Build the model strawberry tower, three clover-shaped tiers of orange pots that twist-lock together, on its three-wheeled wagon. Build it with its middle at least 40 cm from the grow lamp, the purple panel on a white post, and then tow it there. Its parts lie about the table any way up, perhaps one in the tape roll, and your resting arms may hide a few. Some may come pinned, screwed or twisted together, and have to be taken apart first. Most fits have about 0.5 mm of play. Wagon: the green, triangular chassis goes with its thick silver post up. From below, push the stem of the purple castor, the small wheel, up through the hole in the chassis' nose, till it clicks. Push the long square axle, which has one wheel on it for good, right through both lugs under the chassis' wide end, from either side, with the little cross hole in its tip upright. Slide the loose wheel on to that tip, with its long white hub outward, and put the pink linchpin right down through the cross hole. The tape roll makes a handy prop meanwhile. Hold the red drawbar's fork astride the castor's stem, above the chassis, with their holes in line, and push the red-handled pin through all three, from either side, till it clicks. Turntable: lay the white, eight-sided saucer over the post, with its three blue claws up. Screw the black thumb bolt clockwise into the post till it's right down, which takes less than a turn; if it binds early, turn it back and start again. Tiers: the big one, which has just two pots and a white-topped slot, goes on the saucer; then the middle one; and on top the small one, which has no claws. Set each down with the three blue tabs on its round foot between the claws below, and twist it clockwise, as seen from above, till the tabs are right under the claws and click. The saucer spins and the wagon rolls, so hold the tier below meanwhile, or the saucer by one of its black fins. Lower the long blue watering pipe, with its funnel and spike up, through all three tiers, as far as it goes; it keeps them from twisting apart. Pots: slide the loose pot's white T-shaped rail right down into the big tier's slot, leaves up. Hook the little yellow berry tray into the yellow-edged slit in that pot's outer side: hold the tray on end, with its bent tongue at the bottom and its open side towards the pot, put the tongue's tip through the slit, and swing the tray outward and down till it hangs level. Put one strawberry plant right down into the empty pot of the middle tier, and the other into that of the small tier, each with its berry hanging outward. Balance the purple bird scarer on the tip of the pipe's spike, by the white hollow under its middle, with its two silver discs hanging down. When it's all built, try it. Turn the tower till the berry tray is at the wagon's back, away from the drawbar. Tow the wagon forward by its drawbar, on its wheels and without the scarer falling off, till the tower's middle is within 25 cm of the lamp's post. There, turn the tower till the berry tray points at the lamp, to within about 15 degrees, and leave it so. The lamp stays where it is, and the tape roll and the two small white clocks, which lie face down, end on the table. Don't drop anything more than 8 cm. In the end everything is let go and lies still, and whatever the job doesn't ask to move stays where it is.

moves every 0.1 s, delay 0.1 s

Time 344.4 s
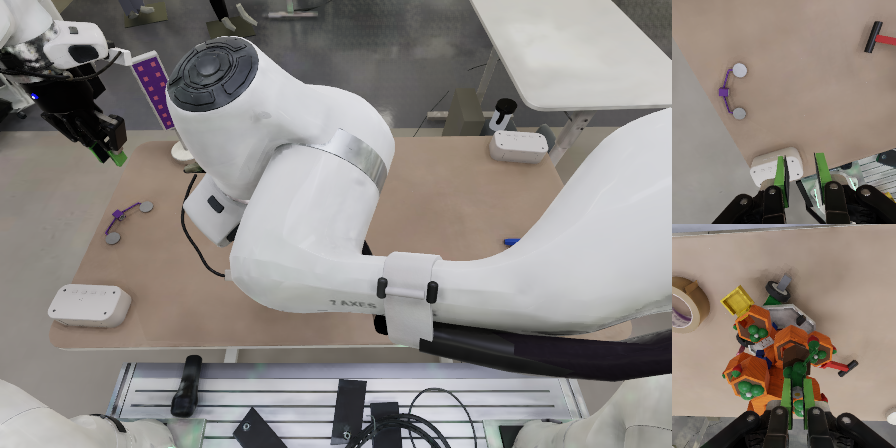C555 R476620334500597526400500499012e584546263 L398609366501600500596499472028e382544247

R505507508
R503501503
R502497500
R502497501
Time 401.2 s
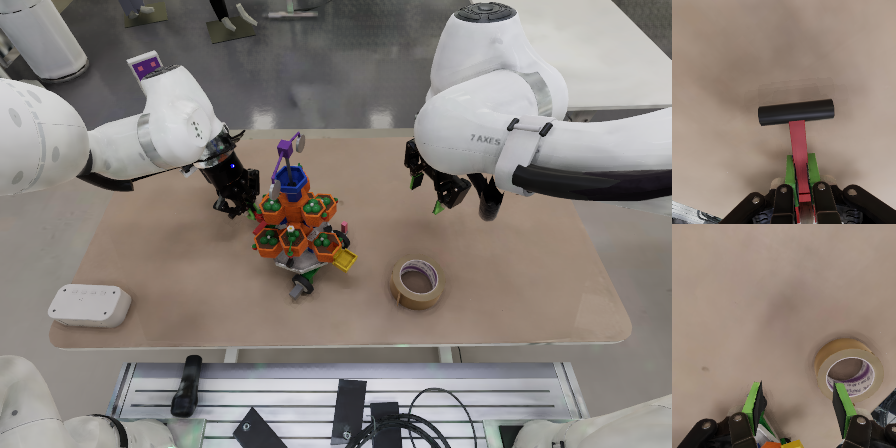C555 R541636361500600499551499414067e595544257 L446666375527595484549501587012e405547282

L481501503500491500490
L482501502500490500490
L480501502500490500490
L479501501500491500490
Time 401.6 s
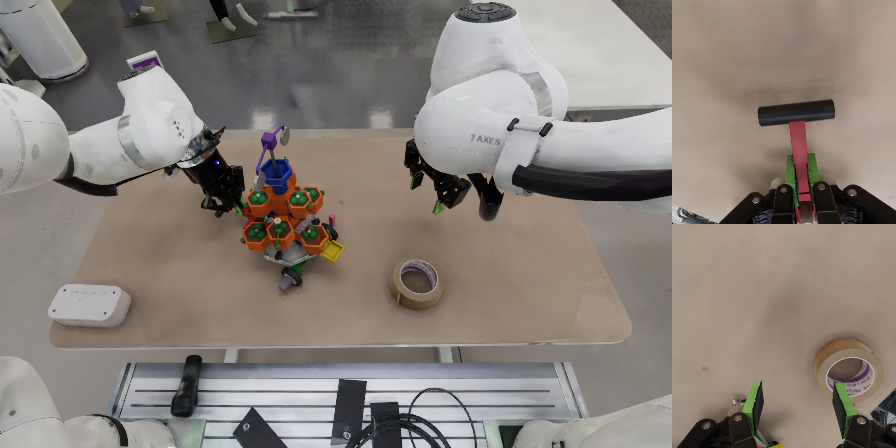C555 R541636361500600499551499414067e595544257 L439665378529595488537500593012e402546281

L478502501500493500490
L478502501500493500490
L476502502499496501490
L474502503
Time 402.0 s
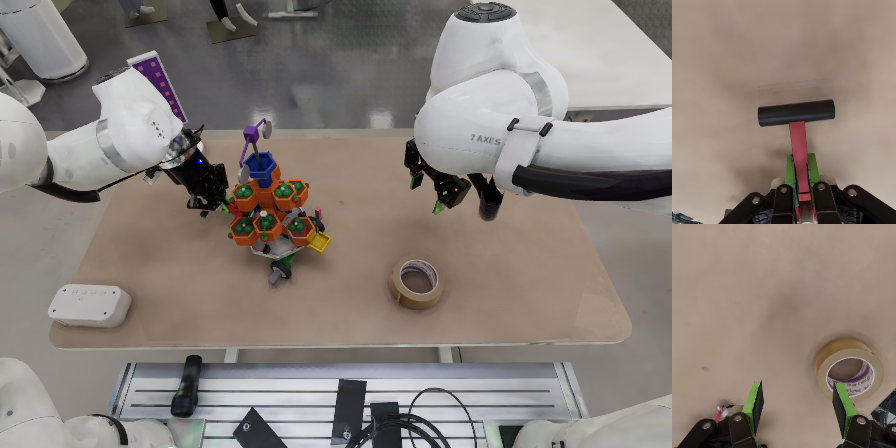C555 R541636361500600499551499414067e595544257 L430665380531595491528500596012e399546281

L473502504
L473502505
L474502505
L474502504
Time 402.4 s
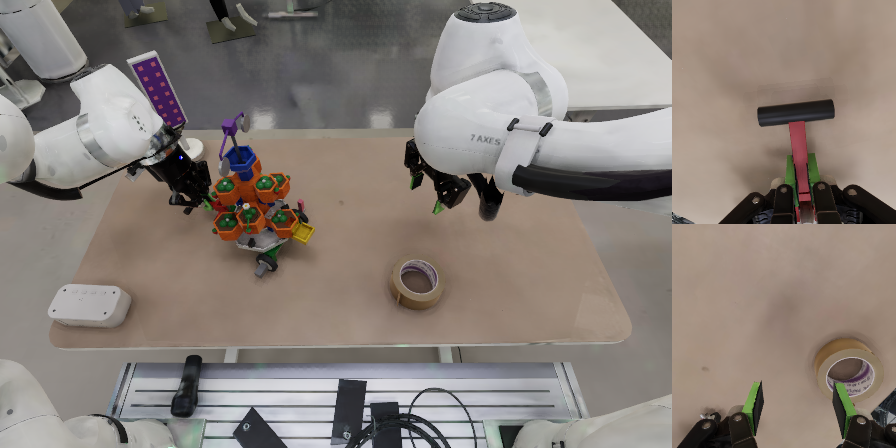C555 R541636361500600499551499414067e595544257 L419665382530595491528500596012e399547282

L474501505
L474501505
L475501505
L475501505
